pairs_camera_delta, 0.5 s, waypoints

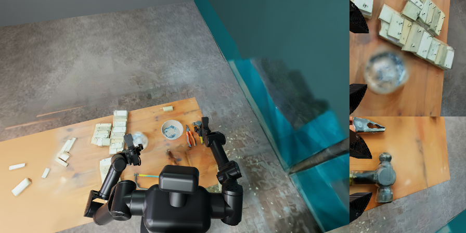R 208 91 1632, -9 -20 98, 99 -8 8, 58. L -293 219 1379, -24 -5 97, 93 -30 21, 85. Camera 1473, 2 -53 -85

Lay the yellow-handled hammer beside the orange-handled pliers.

R: position x=+7 y=+5 z=-72 rotation rx=+0.6 ry=-0.2 rz=+0.0 grip=+1 | L: position x=+0 y=+0 z=+0 rotation rx=+0.0 ry=-0.1 rz=+0.0 grip=+1
